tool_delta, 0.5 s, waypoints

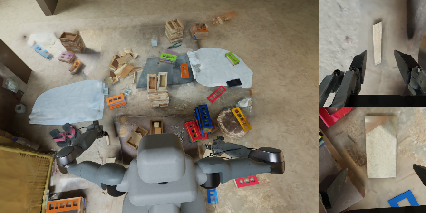R 407 1461 381, 7 98 16, 88 2 -47, 101. L -529 1477 518, -4 98 18, 97 0 24, 44. Camera 1587, -2 87 49, 100 2 0

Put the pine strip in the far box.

R496514528499500501501 L499499501500500500501
